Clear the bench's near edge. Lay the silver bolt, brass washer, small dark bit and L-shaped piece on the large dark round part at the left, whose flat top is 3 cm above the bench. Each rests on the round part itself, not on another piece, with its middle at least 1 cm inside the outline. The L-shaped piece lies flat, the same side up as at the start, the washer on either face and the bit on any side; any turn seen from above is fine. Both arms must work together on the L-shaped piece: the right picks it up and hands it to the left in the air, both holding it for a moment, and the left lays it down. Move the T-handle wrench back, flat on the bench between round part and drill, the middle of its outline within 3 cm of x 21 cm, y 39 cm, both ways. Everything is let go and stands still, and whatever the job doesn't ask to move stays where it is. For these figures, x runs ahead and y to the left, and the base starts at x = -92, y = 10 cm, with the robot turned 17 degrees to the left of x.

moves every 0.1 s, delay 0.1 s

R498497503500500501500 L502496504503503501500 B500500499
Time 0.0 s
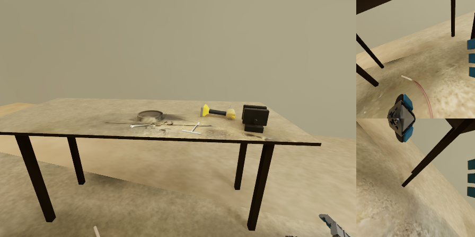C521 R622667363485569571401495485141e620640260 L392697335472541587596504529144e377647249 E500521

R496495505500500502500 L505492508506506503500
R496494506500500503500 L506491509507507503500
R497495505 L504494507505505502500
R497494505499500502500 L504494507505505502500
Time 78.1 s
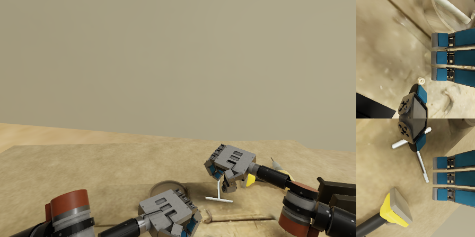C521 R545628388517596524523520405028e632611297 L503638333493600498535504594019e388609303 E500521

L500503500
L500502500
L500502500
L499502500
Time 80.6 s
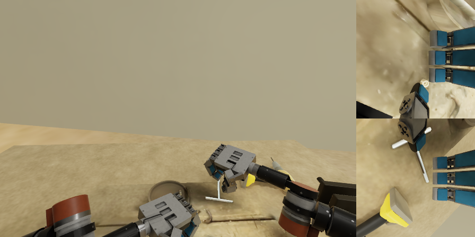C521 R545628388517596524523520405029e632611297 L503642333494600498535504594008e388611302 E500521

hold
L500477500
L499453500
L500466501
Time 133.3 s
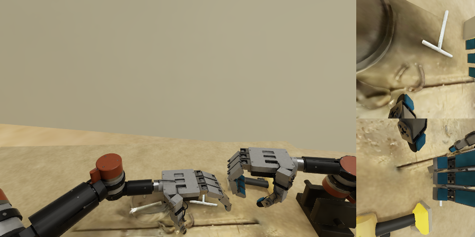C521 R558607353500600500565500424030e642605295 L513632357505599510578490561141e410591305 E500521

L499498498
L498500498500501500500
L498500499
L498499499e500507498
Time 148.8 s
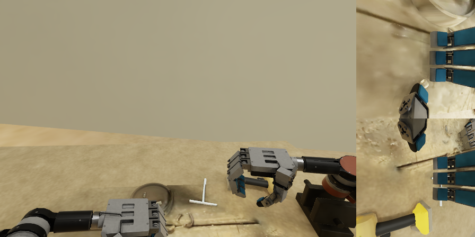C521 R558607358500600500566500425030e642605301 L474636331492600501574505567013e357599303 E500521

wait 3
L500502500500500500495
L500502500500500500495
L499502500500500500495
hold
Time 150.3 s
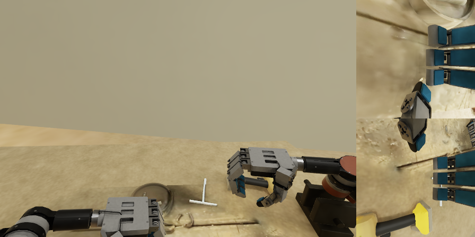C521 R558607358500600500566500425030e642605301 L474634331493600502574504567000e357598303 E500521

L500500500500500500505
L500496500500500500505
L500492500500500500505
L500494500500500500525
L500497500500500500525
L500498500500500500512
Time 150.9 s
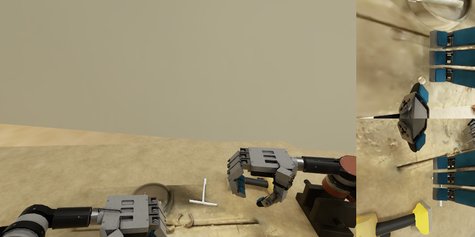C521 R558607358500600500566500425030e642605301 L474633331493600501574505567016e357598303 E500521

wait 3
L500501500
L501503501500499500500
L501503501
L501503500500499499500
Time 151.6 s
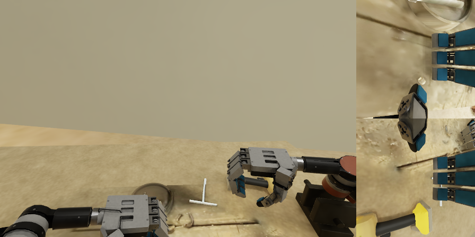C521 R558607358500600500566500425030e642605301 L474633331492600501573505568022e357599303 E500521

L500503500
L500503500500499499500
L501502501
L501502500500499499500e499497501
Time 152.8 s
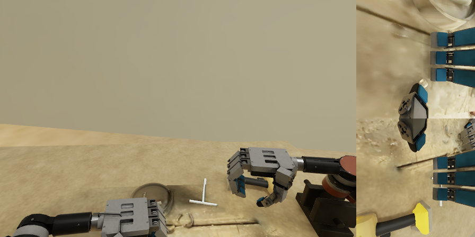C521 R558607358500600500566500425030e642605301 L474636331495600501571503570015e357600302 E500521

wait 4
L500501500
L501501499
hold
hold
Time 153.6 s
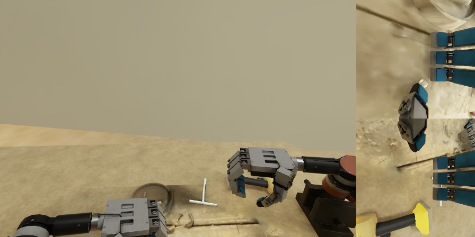C521 R558607358500600500566500425030e642605301 L475636331495600502571503570015e357600302 E500521

hold
hold
L500502500499500500484
L500503500499500500484
hold
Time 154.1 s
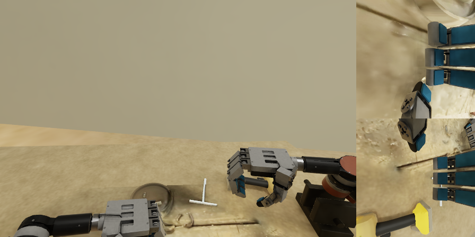C521 R558607358500600500566500425030e642605301 L474637331495600501571503570000e357600302 E500521

hold
L500498500
L500496500
L500497500
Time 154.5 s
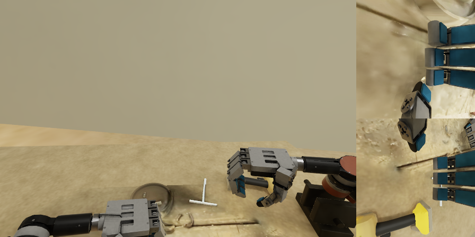C521 R558607358500600500566500425030e642605301 L475636331495600501571503570000e357600302 E500521

hold
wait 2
L500495500
L500490500
L500492501500500499521
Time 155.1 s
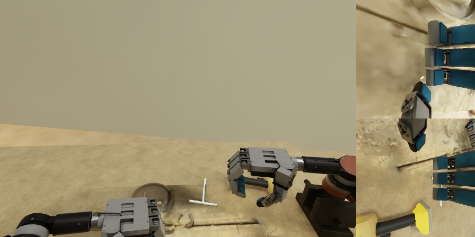C521 R558607358500600500566500425030e642605301 L474635331495600500571504570000e357599302 E500521

L500497502500500498521
L500499502500500498513
L500499502499500498500
L500499503499500498500e497488503
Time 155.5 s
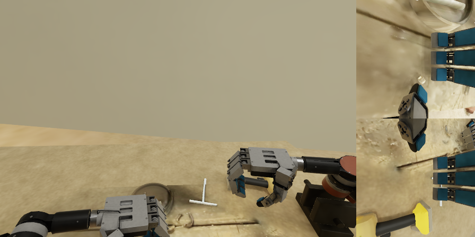C521 R558607358500600500566500425030e642605301 L475633332497600500571502570017e356598302 E500521

L499499502e498490503
hold
hold
hold
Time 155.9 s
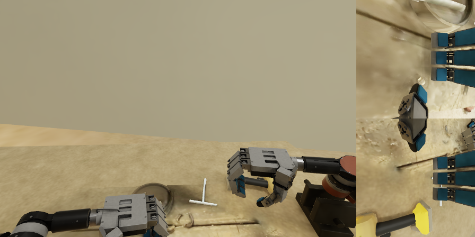C521 R558607358500600500566500425030e642605301 L474633332499600500571501570018e355595303 E500521

hold
L501501500
L501503500500501499500
L501503500e500490504
L500503500
L500503500501501500500
L500502499
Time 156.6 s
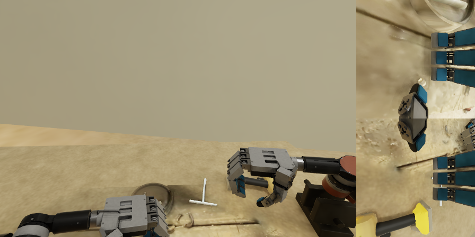C521 R558607358500600500566500425030e642605301 L475634332500600500572500569018e355593304 E500521

L500502500
L501502500499501500493e501494503
L500502500499501500493e501494503
L499502500
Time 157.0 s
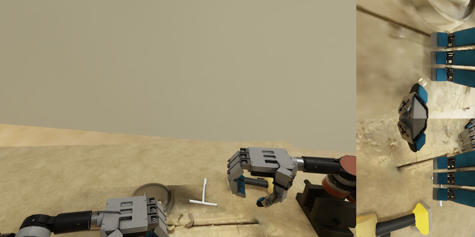C521 R558607358500600500566500425030e642605301 L475635332500600499573501568013e356591305 E500521

L500502500
L500502500
L500502500
L500502500
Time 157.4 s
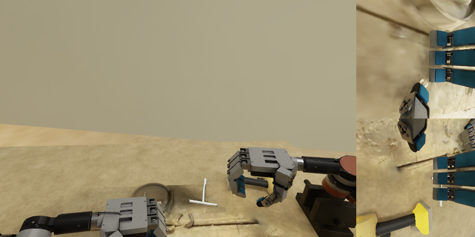C521 R558607358500600500566500425030e642605301 L475636332500600499573501568011e356591305 E500521

L500502500
hold
hold
hold
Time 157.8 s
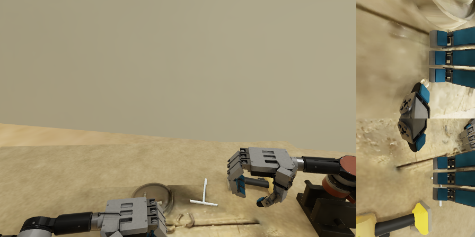C521 R558607354500600500565500424030e642605295 L475637328500600499574500568010e356592302 E500521

hold
L500501500500500502500
L500502500500499503500
hold
hold
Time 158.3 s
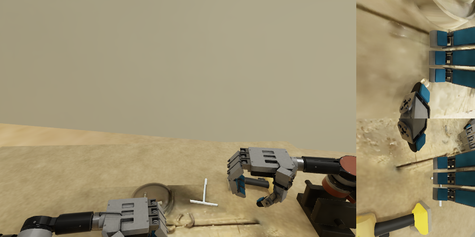C521 R558607354500600500565500424030e642605295 L475637328498600499573502568010e356592302 E500521

hold
hold
L499502500500500501496
L499502500
L500500500
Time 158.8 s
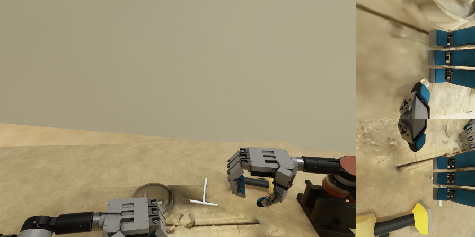C521 R558607354500600500565500424030e642605295 L475637328498600499573503568006e356592302 E500521

L500499500
L500498500
hold
hold
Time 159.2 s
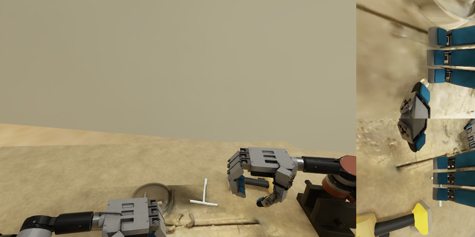C521 R558607354500600500565500424030e642605295 L475637327497600499573503568005e356592302 E500521

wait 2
L500497500
L500495500
L500497500
hold
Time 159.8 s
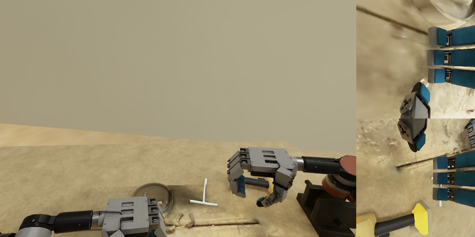C521 R558607354500600500565500424030e642605295 L475636327497600499573503568005e356591302 E500521

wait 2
L500490502502501501500e501488504
L500472505507503504500e502470510
L500469506509503505500e502468509
L500483504505501502500e501484504
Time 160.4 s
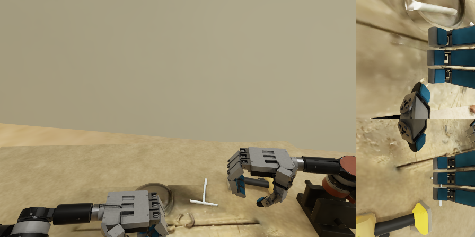C521 R558607354500600500565500424030e642605295 L475629329494600505574502567005e356585304 E500521

L500496501
hold
hold
hold
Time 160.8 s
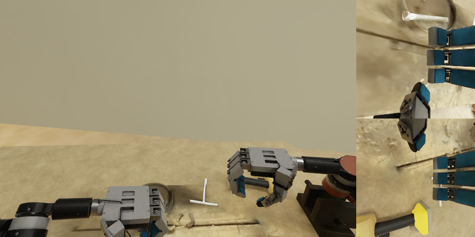C521 R558607354500600500565500424030e642605295 L475626329493599507575501566005e356582305 E500521

L501499501e501498501
L501499506502500501500e503498501
L501499513505499502500e504499502
L502498518506497502500e505502502
L502498523507497502500e507503502
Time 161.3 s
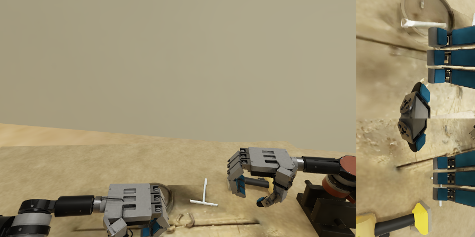C521 R558607354500600500565500424030e642605295 L475626333491599512574499568005e358582305 E500521

L502497528509497503500e509502503
L502495531509496503500e510503503
L501495534511496504500e512503504
L500494537511496505500e513503504
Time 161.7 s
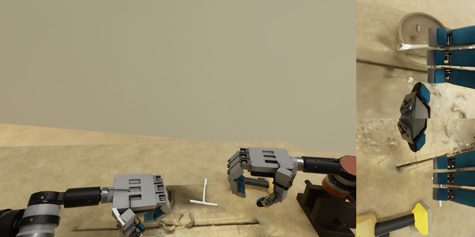C521 R558607354500600500565500424030e642605295 L475625346485595526570492571004e362583306 E500521

L499493539511495505500e515503504
L498491538511495506500e516503504
L496492538512496508500e517504504
L496491537511496507500e518504503
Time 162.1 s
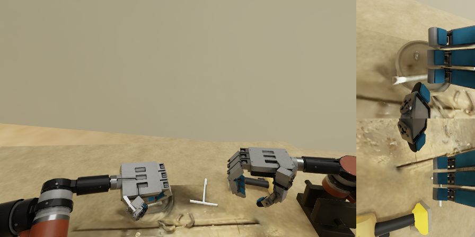C521 R558607354500600500565500424030e642605295 L474622364473587541566486573005e368584308 E500521

L495492536511496508500e518503503
L494493533510497509500e519503503
L494493530509498510500e520503503
L494494527507499510500e521503502
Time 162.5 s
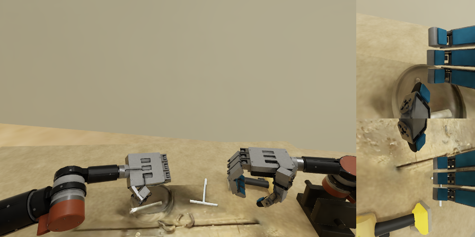C521 R558607353500600500565500424030e642605295 L471619379459574554565482574005e376586309 E500521

L495496523506500510500e520502502
L496497520506501509500e520502501
L498498517505502509500e520502500
L500501513504503509500e520501500
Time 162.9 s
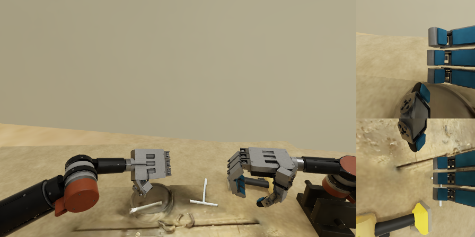C521 R558607353500600500565500424030e642605295 L468617390449560562568485571005e385587310 E500521

L502502510504505509500e520501500
L503503507503507509500e520501499
L506503504502507508500e519500499
L509504502501508507500e519499499
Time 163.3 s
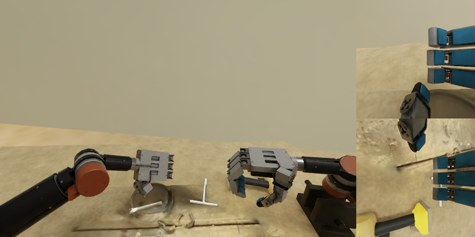C521 R558607353500600500565500424030e642605295 L469618394447548570576491564005e393588310 E500521

L511505500501509506500e518500498
L512505497501509504500e515500498
L513505496501509504500e513500498
L513504495501509503500e514499498
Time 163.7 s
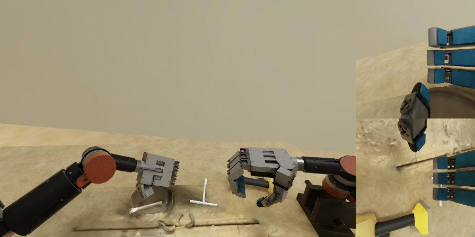C521 R558608353500600500565500424030e642605295 L473621394453542578585497553005e400588309 E500521

L514504494501509502500e512500498
L514504493500509502500e511499498
L513503493500508501500e510499498
L511502494501506500500e507500498
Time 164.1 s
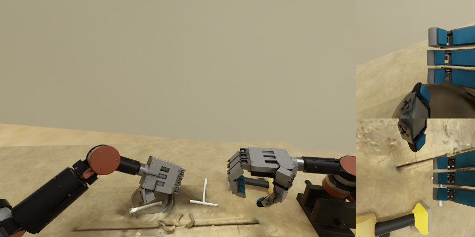C521 R558608353500600500565500424030e642605295 L479622391463539584592500540005e405587308 E500521

L509502495501505500500e506500499
L507501496500504500500e506498499
L504500498e504498499
Le502498500
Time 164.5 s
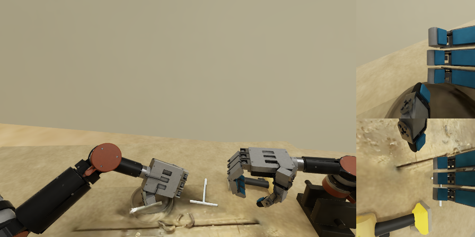C521 R558608353500600500565500424030e642605295 L482623390469538587594499534005e407588308 E500521

hold
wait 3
L501498500e499500500
L505493501502500497500e496500501
L509486503503500492500e491502502
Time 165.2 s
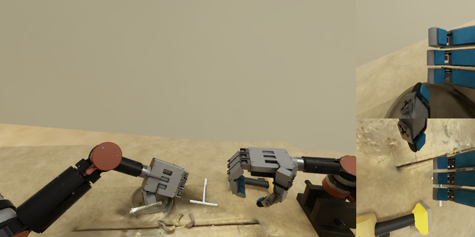C521 R558608353500600500565500424030e642605295 L483622390469538587594498534005e407587308 E500521

L511481503503500489500e487502502
L514475501503500486500e484502503
L515471499503500483500e480502503
L514469495502499482500e476502503
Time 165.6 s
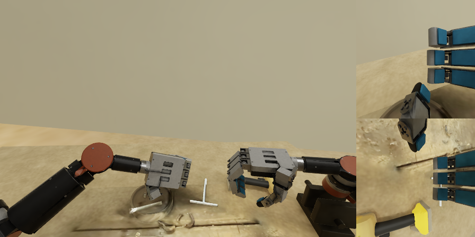C521 R558608353500600500565500424030e642605295 L489612390477539589592478534005e401588309 E500521

L512469489500499481500e474502502
L510471484498500479500e472502502
L506475480495500479500e470501501
L502481477492499480500e469500500
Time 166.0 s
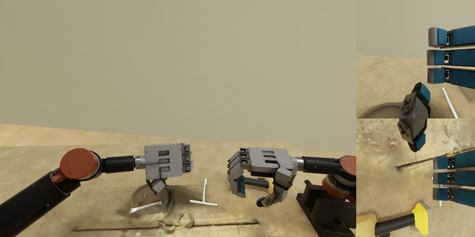C521 R558607353500600500565500424030e642605295 L495599385489547588580452535005e390589309 E500521

L497488475489499481500e468500498
L492496473486498482500e467499497
L487504473483496483500e467498496
L483512473481495486500e468498494
